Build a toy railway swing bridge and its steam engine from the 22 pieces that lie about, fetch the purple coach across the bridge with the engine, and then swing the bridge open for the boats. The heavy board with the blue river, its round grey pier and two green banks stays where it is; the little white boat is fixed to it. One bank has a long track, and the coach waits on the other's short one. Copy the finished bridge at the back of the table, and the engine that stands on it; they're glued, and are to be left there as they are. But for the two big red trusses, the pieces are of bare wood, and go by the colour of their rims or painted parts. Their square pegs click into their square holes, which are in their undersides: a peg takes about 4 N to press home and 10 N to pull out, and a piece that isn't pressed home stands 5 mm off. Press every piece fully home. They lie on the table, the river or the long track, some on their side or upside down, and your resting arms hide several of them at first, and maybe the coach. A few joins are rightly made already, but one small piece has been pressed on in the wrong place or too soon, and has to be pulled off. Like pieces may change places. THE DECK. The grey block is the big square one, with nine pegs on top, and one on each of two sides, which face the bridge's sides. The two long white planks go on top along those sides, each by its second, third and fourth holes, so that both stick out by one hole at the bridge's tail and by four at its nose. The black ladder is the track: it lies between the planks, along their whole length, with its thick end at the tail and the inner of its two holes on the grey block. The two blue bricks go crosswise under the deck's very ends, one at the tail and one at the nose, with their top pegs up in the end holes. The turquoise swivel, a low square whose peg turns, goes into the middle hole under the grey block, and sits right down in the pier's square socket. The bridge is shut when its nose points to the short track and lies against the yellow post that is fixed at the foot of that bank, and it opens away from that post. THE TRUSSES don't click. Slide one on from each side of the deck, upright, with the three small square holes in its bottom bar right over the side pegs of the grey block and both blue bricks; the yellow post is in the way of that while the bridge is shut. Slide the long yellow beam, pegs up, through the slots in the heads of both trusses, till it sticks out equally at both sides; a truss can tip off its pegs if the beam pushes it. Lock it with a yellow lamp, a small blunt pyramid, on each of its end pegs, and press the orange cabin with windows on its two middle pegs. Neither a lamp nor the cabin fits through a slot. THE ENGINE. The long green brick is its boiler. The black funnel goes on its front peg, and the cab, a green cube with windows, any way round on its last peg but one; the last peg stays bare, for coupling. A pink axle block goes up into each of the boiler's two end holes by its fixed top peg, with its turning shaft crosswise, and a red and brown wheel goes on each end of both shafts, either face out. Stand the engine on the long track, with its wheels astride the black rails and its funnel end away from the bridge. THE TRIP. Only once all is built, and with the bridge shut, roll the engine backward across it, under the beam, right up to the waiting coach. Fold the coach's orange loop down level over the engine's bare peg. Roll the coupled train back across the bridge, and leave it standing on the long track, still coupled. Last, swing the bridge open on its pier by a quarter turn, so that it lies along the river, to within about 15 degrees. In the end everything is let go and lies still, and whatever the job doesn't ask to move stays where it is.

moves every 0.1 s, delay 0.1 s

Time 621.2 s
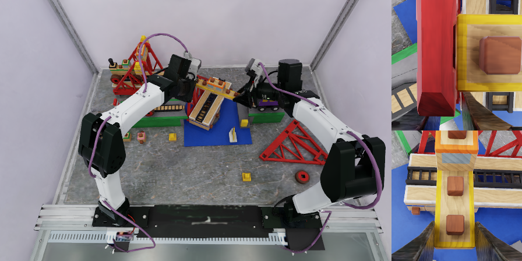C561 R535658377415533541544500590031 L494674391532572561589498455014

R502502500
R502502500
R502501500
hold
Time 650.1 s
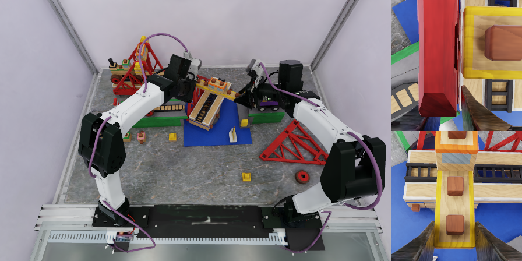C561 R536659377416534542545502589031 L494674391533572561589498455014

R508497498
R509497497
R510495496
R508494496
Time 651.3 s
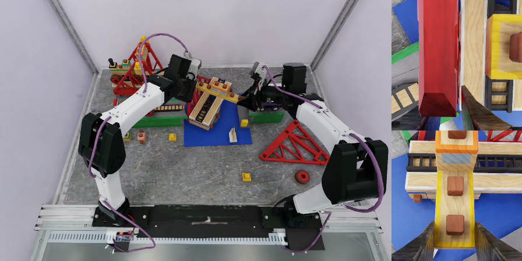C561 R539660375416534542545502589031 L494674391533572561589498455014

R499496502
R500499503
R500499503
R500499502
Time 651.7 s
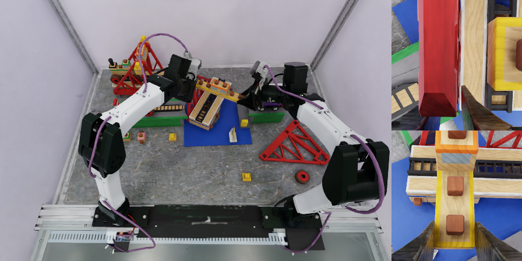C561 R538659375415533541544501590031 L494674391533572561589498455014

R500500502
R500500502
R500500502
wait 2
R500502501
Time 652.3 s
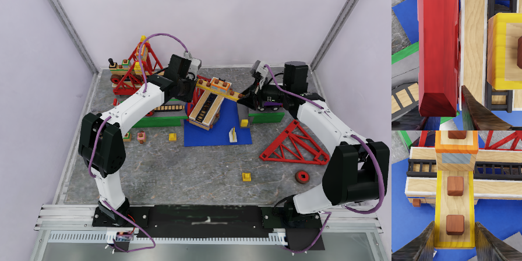C561 R538658375415532542544501590031 L494674391533572561589498455014

R501502501
R500502501
R500502501
R501503500
R501503500
R500503500
R499504500
R498504499
R498503499
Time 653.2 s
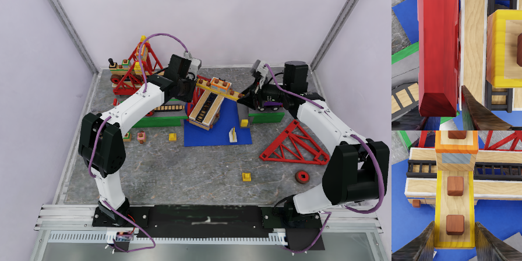C561 R538658375415532542544501590031 L494674391533572561589498455014

R498503499
R499503499
R499503499
R500503499
R500503499
R500503499
R500503499
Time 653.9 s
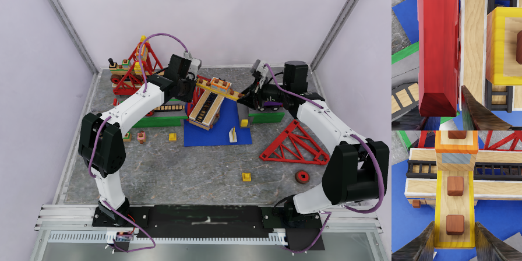C561 R538658376415532542545501589031 L494674391533572561589498455014

R500503499
R499503498
R499503498
R499503498
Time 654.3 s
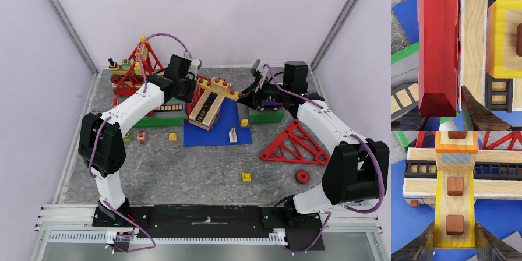C561 R538658376416532543545501589031 L494674391533572561589498455014

R499502498
R499500498
hold
hold
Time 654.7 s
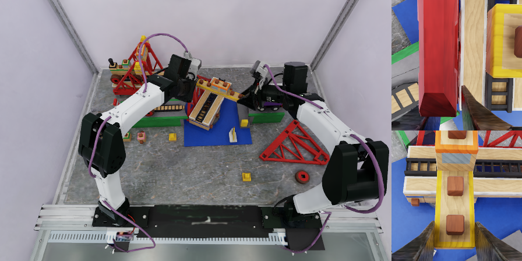C561 R538659375416533542545501589031 L494674391533572561589498455014

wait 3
R499499500 L501500499
R498500501500499499490 L502500499
R497500501 L502500499
R497500502 L502500499
R498500503 L503500498
R499501505 L504500498
R499501505 L505500498500501500500
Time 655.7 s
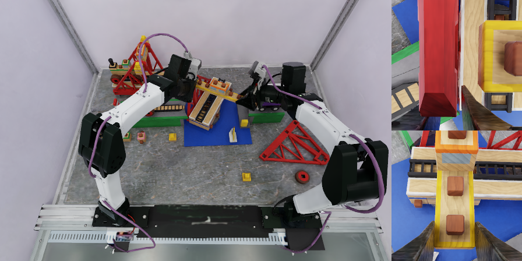C561 R537659375415533541544501590031 L494674391533572561589498455014

R500500505 L504500498
R500500505 L503500499
R500500505 L502500499
R500500505 L502500499
R500500505 L502500499
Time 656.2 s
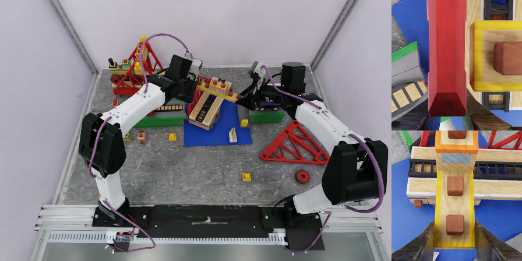C561 R537660375415533541544501590031 L495674390533572561589498454014

R500498504 L502500499
R500497502 L502500499
R500498501
hold
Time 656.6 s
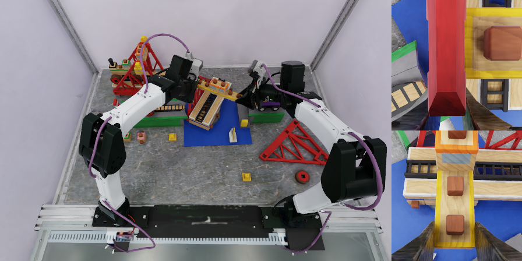C561 R537660376415533542545501589031 L495674390533572561589498454014

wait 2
R500499499
hold
R499498499
R499498498
R499497498501499500490
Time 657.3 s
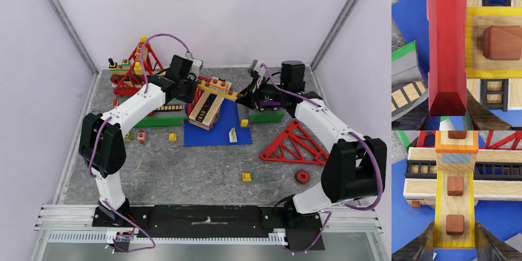C561 R537659376416534542545502589031 L495674390533572561589498454014

R498497498
R498497498
R499497498
R499497498
R499497498
R499497498
R499497498
R499497498
R499497498
R499498498
R499498499
R499498499
R500498499
R500498499
R500498499
R500498499
hold
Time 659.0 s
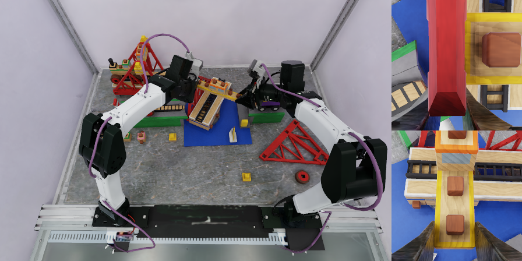C561 R537659376415534541544501590031 L495674390533572561589498454014

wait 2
R500498501
R500498502
R500498502
R500497503
R499497504
R498498504
R498500503
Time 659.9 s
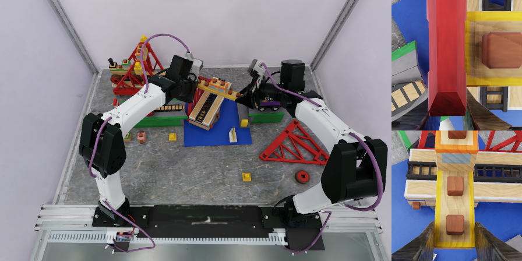C561 R537658376415533541544501590031 L495674390533572561589498454014

R497501504500499501490
R497500504
R497500504
R497500504
R497501504
R497501504
R497501504
R497501503
R498501503
R498500502
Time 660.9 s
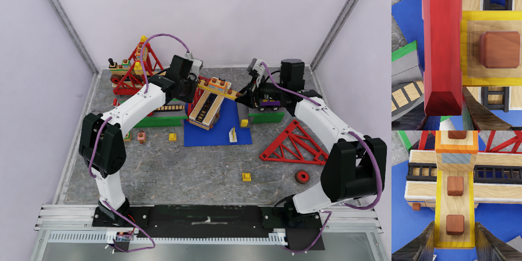C561 R536658377415533541544501590031 L495674390533572561589498455014

R499500502
hold
hold
hold
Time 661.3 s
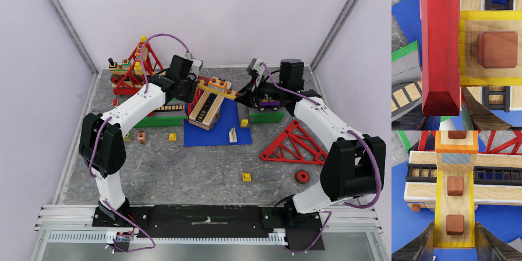C561 R536658377415533540543501590031 L495674390533572561589498455014

L502500499
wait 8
R500501501
hold
R500502502
R500502502
R501503502
R501502501
R502502500 L498500502
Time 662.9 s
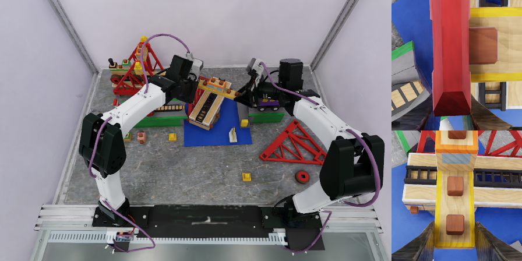C561 R535659378414532540543500590031 L496674389535572560588497453014

R503503499 L496500503
R503503499 L496500503
R503503499 L496500503
R503503499 L496500503
R503503499 L496500503
R502503499 L496500503
R502503498 L496500502
R501503498 L497500502
R501503498 L497500502
R501503498 L497500502
R501503498 L498500502
R500503498 L498500501
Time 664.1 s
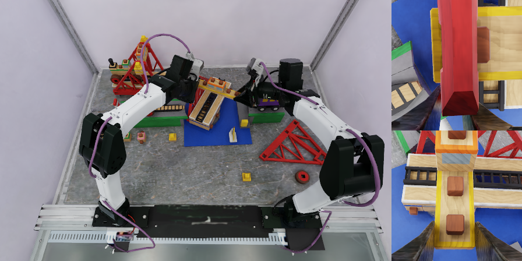C561 R535658378414532540543500590031 L496673389535572560588497453014

R500503498
R500503498
R501503498
R501503498
R501503498
R500503498
R500503498
R501503499
R501502499
R501502499
R500502499
R498502499
R496502500
R495502501
R494502503
R492501504
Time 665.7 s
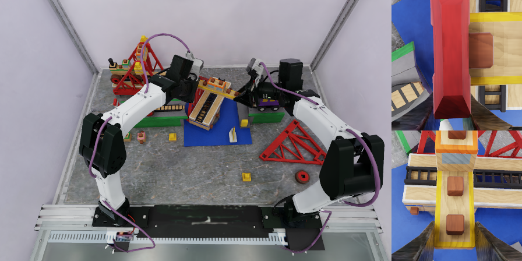C561 R535659378414532540543501591031 L496673390534572561589497454014

R491501504499502500490
R490501506
R490501507
R490501508
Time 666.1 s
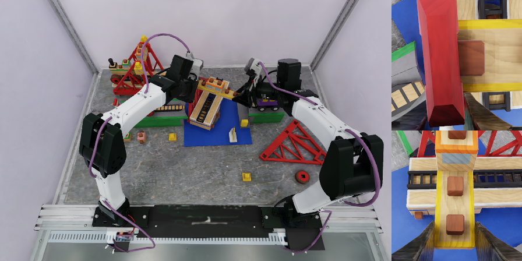C561 R534659377414532540543502590031 L496673390533572561589498454014

R489501508
R489501509
R488501509
R490500508
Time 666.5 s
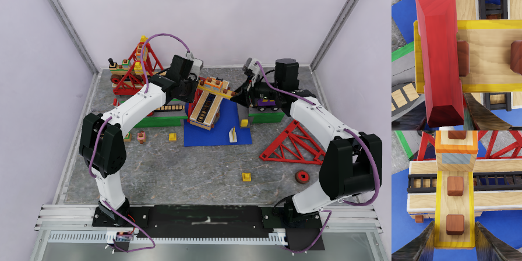C561 R532659378414532541543502590031 L495673390533572561589498454014

R492500508
R493500507
R494500507
R494500507
R494500507
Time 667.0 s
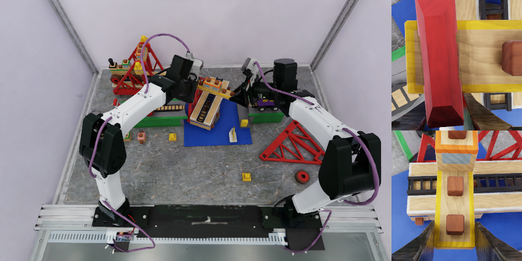C561 R531659378414532541543502590031 L495673390533572561589498454014

R495499506
R497498505
R500498503
R501498503
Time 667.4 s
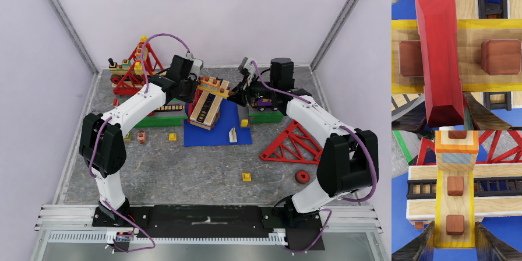C561 R529659379414533540543502590031 L495674390533572561589498454014

R502498502
R502498502
R502498502
R502498502
R502498502
R502498502
R501498502
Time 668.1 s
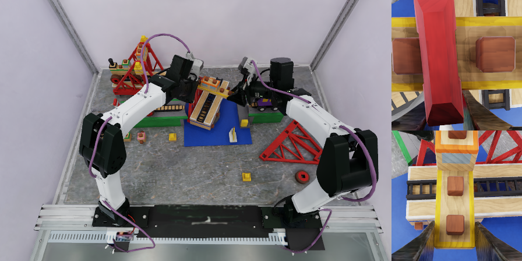C561 R529659379415533541544502590031 L496674390534572560589497454014

R501498501
R501498501
R501499501
R501498501
hold
R498499502
R496499503
R495498503
R494499504
R492499504
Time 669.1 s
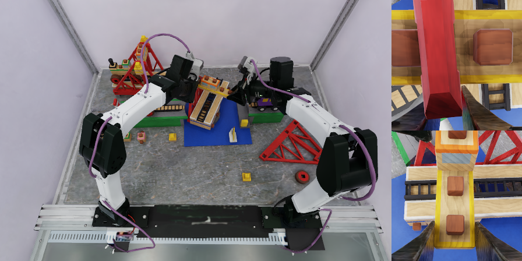C561 R529659380415533541544502590031 L496673390534572561589497454014

R492499504
R492499504500500499490
R492499504
R492499505
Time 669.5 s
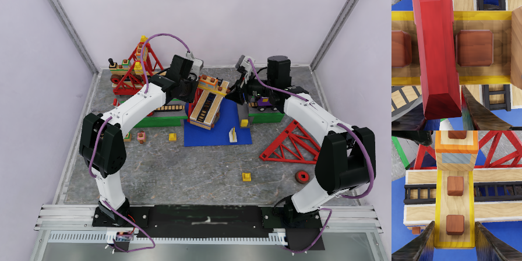C561 R527659381415533541544502590031 L496673390534572561589498454014

R493500504
R495500503
R496500502
R497500501
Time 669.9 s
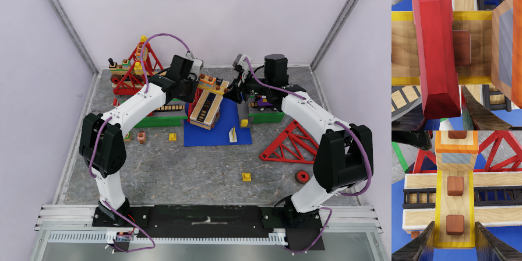C561 R526659382415534541544501590031 L496673390534572561589498454014

R498500501
R498500501
R498500500
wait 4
L500500500500500500512
L500500500500500501512
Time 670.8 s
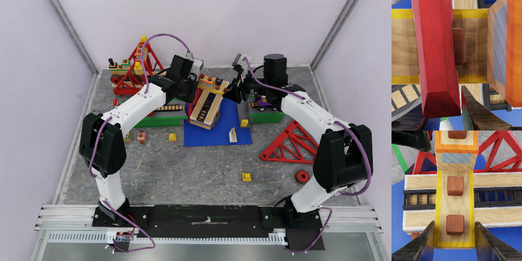C561 R525659382415534541544502590031 L496673390533572561589498454016

L500500499500500501509
hold
hold
hold
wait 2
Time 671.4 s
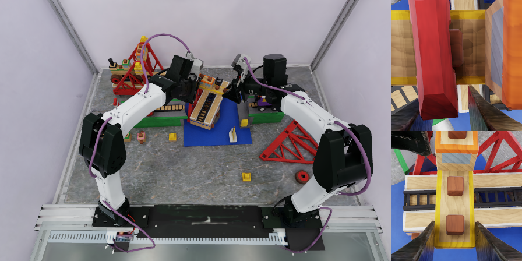C561 R525659382415534541544502590031 L496674390533572561589498454026

hold
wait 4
R501500500500501500490
R502501500500502499490
R502501499500503499490
